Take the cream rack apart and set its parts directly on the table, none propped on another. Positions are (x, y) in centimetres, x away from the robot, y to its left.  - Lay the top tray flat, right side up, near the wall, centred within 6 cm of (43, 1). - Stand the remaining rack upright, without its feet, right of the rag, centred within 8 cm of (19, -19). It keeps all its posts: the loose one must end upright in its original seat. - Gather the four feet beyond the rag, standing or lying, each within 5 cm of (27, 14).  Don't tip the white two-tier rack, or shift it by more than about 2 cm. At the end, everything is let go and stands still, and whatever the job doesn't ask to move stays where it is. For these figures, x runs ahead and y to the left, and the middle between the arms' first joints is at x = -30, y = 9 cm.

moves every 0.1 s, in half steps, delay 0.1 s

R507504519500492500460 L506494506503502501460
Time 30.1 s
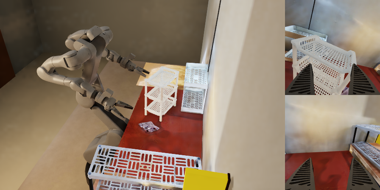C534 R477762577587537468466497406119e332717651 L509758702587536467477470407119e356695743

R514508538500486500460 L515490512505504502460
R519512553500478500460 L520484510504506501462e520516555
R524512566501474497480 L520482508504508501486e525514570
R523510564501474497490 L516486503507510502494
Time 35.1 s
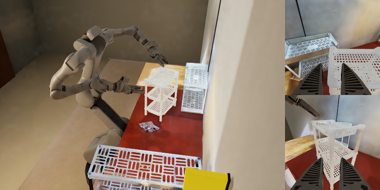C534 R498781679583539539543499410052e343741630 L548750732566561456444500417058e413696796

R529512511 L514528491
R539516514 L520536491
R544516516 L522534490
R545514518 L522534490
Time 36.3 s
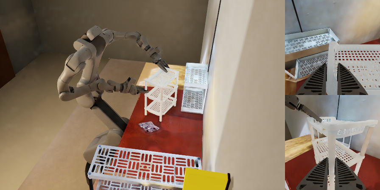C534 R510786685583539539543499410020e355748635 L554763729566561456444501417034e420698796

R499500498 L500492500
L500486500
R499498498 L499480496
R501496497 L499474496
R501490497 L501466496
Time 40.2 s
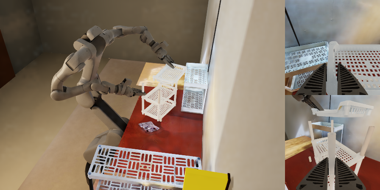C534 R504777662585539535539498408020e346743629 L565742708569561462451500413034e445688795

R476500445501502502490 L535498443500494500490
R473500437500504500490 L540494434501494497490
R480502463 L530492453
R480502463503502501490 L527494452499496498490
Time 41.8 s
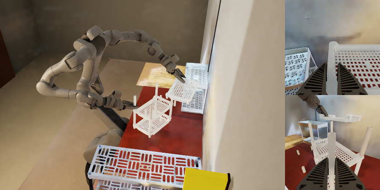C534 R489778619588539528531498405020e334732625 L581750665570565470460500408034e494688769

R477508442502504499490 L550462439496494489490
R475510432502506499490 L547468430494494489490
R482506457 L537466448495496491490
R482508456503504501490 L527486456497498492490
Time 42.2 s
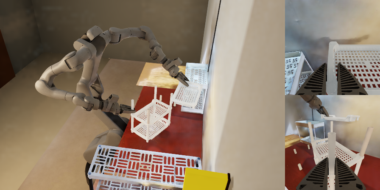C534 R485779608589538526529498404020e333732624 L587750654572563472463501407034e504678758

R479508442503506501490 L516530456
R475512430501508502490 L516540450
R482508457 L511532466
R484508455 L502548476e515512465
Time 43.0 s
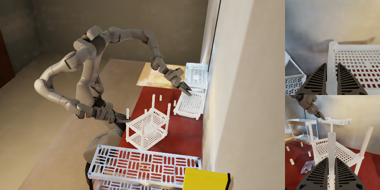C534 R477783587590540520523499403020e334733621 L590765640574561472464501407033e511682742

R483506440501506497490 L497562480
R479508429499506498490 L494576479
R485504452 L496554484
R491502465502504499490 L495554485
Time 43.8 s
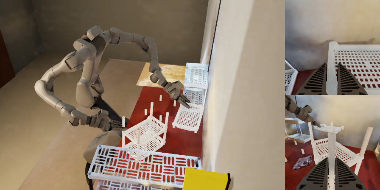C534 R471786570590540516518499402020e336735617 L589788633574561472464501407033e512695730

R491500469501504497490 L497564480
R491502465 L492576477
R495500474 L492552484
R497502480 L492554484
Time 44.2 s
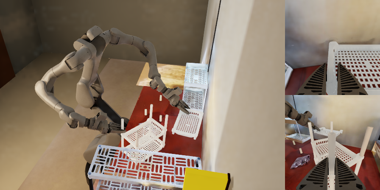C534 R469787565591539515517499401020e337736616 L588799629574561472464501407033e511702724

R496504482 L497564480
R494506479 L492576477
R498502482 L492552484
R499500485500504500490 L492552484
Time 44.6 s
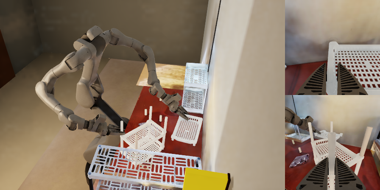C534 R468789562591539515517499401020e338737614 L587811625574561472465501406033e509709716

R499502485 L495562481
R496508482 L490576478
R496506484 L492554484
R498506490 L493554492
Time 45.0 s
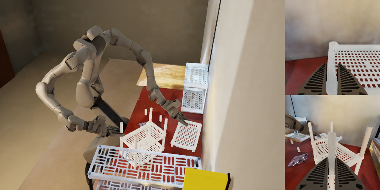C534 R468790560591539514515499401020e339737614 L586822622574561472465501406033e505716708

R499508492 L498558494
R499510492 L494560496
R499508496 L494546496
R499508496 L495538498
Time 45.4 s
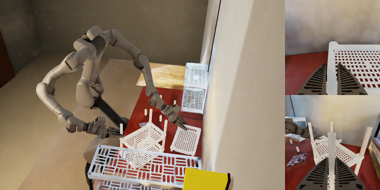C534 R468791559591539513515499401020e339738614 L586833621574561472465500406033e500722701

R499510498 L497530499
R499510498 L497526499
R499508498 L497520499
R499508498 L497516499
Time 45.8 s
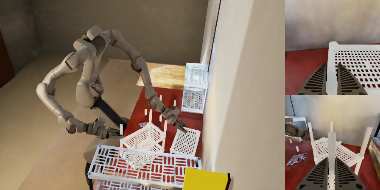C534 R468793559591539513515499401020e340739613 L586839621574561472465501406033e496725696

R499510498 L499512498
R497512499 L499512498
R497514499 L499510498
R497514499 L499510498
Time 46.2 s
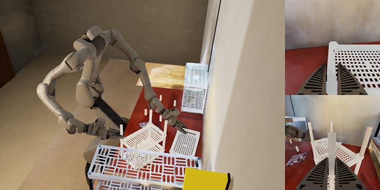C534 R468793558591538513515499401020e340739613 L586841621574561472464501407033e493726693

R497514499 L500508500
R497510499500502500531 L498506501500498500524
R497508499500502500531 L498504501500498500524
R497506497501500502525 L498504501500500500521
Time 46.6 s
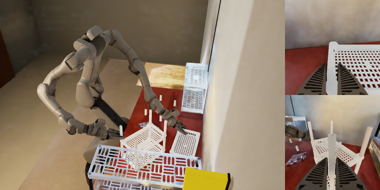C534 R468794559591538513515499401035e341740614 L586842620574561473465501406044e491727691

R496506495501500502505 L498504505e499508509
R498504494 L498504505
R499504496 L496510508
R499504496 L498506505
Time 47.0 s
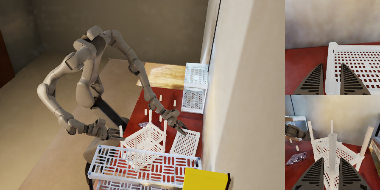C534 R468795559591538514515499401049e341740614 L586842620574561472465500406055e491727692

R497504497 L499504503
R497504497 L498504501
R497504497
R497504497 L496504501
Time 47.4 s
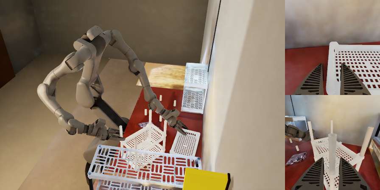C534 R468795559591538514515499401049e341740614 L586842620574561473465500406055e491727691

R497504497 L496504501
R497504497
R499502496
hold
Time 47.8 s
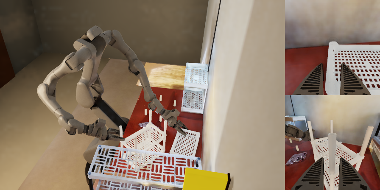C534 R468795559591539514515499401049e341740614 L586842620574561473465500406055e491727691

hold
hold
hold
hold
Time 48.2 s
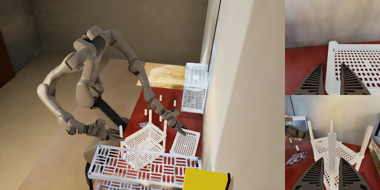C534 R468795559591539514515499401049e341739614 L586843620574561472465500406055e492727692

hold
R489494498 L498480501
R477490496 L496460501
R463484498 L499438504
R456480497 L499426509
R455480499 L498424507499502498500
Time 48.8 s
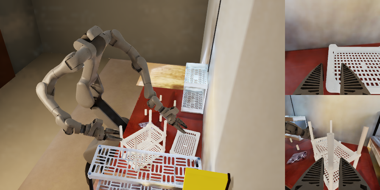C534 R462793557591539513515499401049e339738614 L583835621574562473465500406055e498724702

R452480498 L481448524503514501493
R448478498 L462470542506522504493
R455482499 L466480548506520504500e518478596
R467488502 L466488546503520503500e507480591
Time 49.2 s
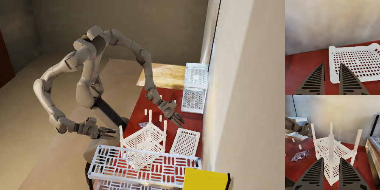C534 R453789555591539513515499401049e335734616 L577826625570563466455501411047e505717718

R475490501 L447506553506524506500
R480492499 L454506549506522506500
R487496500 L465494545503522503500
R494498502e488486496 L456496548504524505500
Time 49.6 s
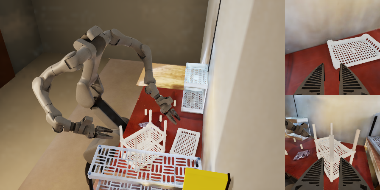C534 R449787555591539513515499401049e333731616 L567826634561567457441502419047e506712734

Re487486494 L459498547506520504500
R499502504 L463496545505522502500e487476564
R499502504 L453498547504526505500e482474568
R499500504 L455506551505520507500
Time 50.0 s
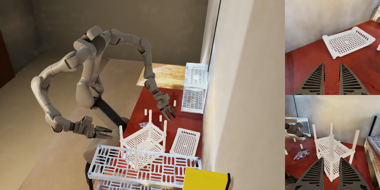C534 R448787555591539513515499401049e332730616 L558825642551570449428503431047e505707746

R501500504 L456504550506520506500
R501500504 L453498547506524504500
R501500504 L461496544506522504500
R501500504 L461498544504520505500
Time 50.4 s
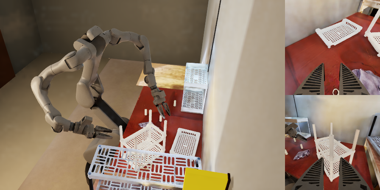C534 R448787555591539513515499401049e332730615 L547827652539574445417502444047e502701756

R501500504e492490496 L457500545504522505500
Re492490496 L460504542506520504500
L480516526503512501500
L490528514501506502500e492518503
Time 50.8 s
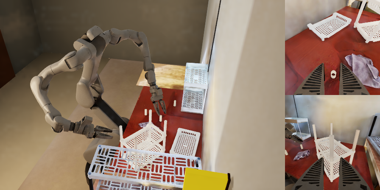C534 R448787555591539513515499401049e331729615 L539828660528577442410501457047e499697762

L491534510501504502500
L482536509
L488520502
L494514496
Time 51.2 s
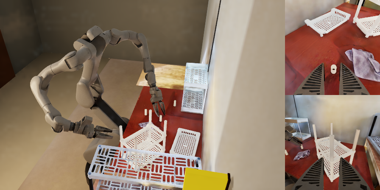C534 R448787555591539513515499401049e331729615 L538833662526577442409501459047e498700762

L497514497
L497514497
L497512497
L496512495
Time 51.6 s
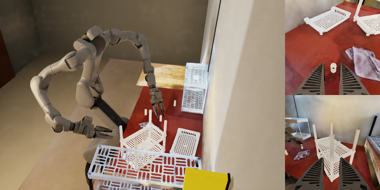C534 R448787555591539513515499401049e331729615 L538836663526577442409501459047e498702761

L496512495
L496512495
L497508497
L497502497
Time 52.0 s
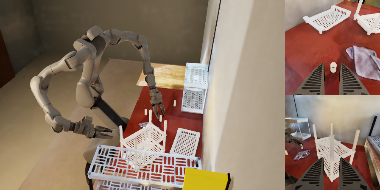C534 R448787555591539513515499401049e331729615 L538838663526577442409501459047e498703760

L497500497
L497500497
L497500497
L499500496
L499500496
hold
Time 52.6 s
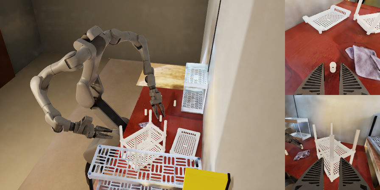C534 R448787555591539513515499401049e331729615 L537839662526577442409500459047e498703760

hold
L499498498500502500463
L499498498500502500463
L502500499500500500483
L504498501500500500492
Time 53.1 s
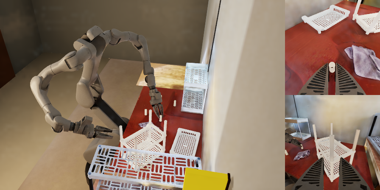C534 R448787555591539513515499401049e331729615 L537839662526577442408500460019e498704760

L504498501500500500492
L504498501500500500492
L504478501
L504458499
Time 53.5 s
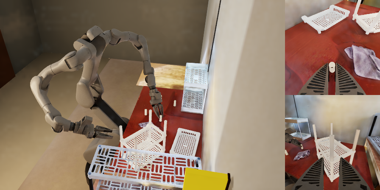C534 R448787555591539513515499401049e331729615 L537838662525577442408500460019e498703760

L504450501
L508448504
L508466504
L509484501
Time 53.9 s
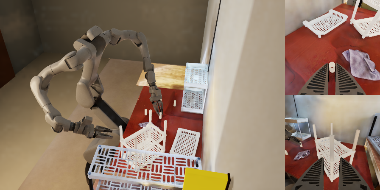C534 R448787555591539513515499401049e331729615 L536830662525577442408500461019e497698764

L506496500
L506496500
L504496501
L504496501
L504496501
L507496502
L506496500
L504498501
hold
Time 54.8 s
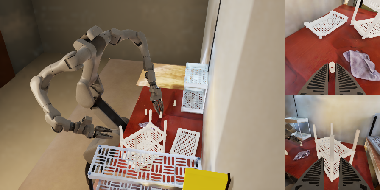C534 R448787555591539513515499401049e331729615 L537829662525577442408500460019e497697764

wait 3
L509498484
L514498467
L519498446
L523498434
L521498435
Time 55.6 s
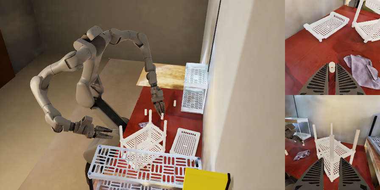C534 R448787555591539513515499401049e331729615 L540828655526577442409500460019e500699759

L521498435
L524498432
L523498430
L522502430e514524450
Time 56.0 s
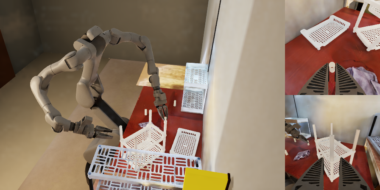C534 R448787555591539513515499401049e331729615 L545828642526577442409500460019e505701750

L520506431e511528449
L505522445
L499516462
L499520475
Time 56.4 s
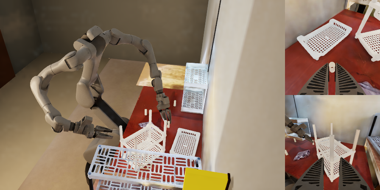C534 R448787555591539513515499401049e331729615 L550829630526577442409501460019e507705740

L498530484
L500530483
L500524483
L500520487
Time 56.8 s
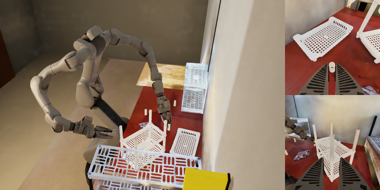C534 R448787555591539513515499401049e331729615 L551834627526578442409500459019e508708735

L498516490
L497508492
L497508492
L498510494
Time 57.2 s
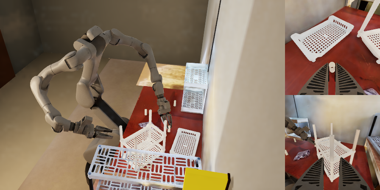C534 R448787555591539513515499401049e331729615 L551836626526578442409500459019e508710733

L498512494
L496512495
L496512495
L496508495
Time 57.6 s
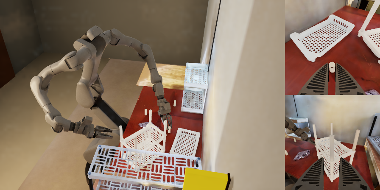C534 R448787555591539513515499401049e331729615 L552838625526578442409500459019e507711731

L497504497
L497502497
L497502497
L497500497
L497500497
L496502499
L497502499
L497502499
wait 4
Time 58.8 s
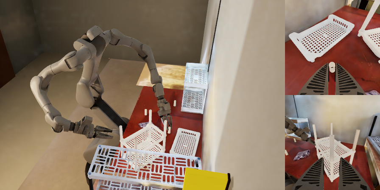C534 R448787555591539513515499401049e331729615 L552838625526577442408500460019e507711731

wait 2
L498500501500500500514
L498500501500500500513
L500500500500500500509
hold
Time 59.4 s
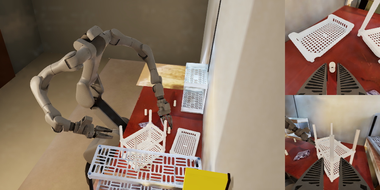C534 R448787555591539513515499401049e331729615 L552839625525577442408500460030e507711731

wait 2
L498480501
L497462503
L493438522500498500518
L485420535500498500518
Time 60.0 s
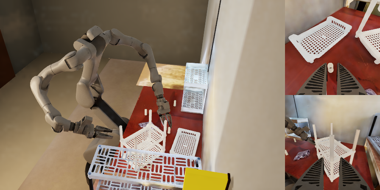C534 R448787555591539513515499401050e331729615 L549834625525577441408500461035e507709734

L475444549502500499509
L469476560
L460498566502500499500e473496567
L461500563500502500500e469500567
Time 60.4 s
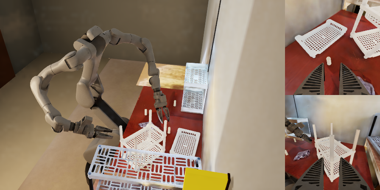C534 R448787555591539513515499401050e331729615 L543825634525577441408500461048e506703747

L452510568
L454506566
L455502563500500500500
L457502563
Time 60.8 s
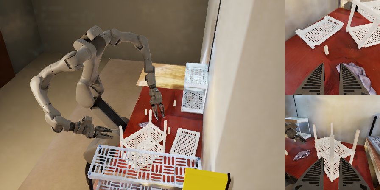C534 R448787555591539513515499401050e331729615 L534825646524577441407500463048e500702759

L459502562500502500500
L459502562
L456502561
L453502559501502502500
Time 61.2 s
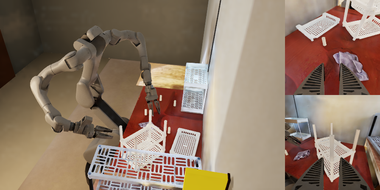C534 R448787555591539513515499401050e331729615 L525826658523577441407500464048e493699768

L456500561
L457500563
L456502561500500500500
L456504561
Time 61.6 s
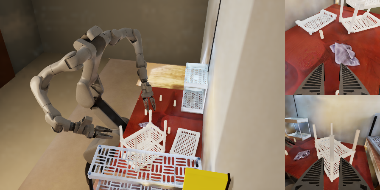C534 R448787555591539513515499401050e331729615 L516826670522577440406500465048e487695775

L456506561500502500500
L458506556
L516478522497500492500e508468497
L541486508496500489500e517484489
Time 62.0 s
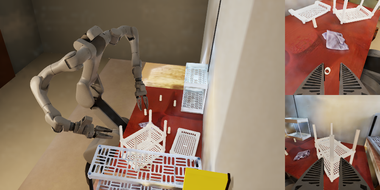C534 R448787555591539513515499401050e331729615 L500831681517579441406495467048e483693778

L551500499497500486500
L516520503
L496526506
L495516504
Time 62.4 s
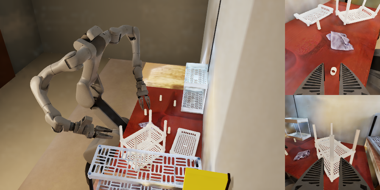C534 R448787555591539513515499401050e331729615 L506833682522577440406501467048e487692776

L497514503
L501514502e527504475
L503516501e530504472
L528500488
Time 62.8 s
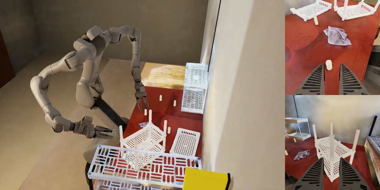C534 R448787555591539513515499401050e331729615 L503837684520578441406500467048e489694773

L513504495
L506510500
L506512500e522504477
L504508501e522502477
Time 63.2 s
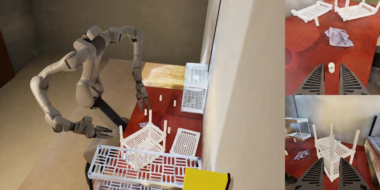C534 R448787555591539513515499401050e331729615 L504838683521578440405500467048e492695770

L515496495
L513494495
L509498501
L507500502
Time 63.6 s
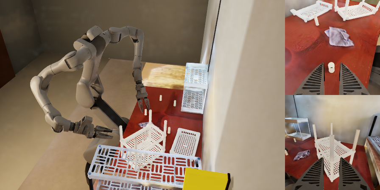C534 R448787555591539513515499401050e331729615 L505839683521577440405501468048e495695768

L506500500
L506500500
L506498500
L507498502
L507500502
L505500502
L505500502
L505500502
L504500501
L505500502500498500463
L504500501501498502463
L503500501501498502483
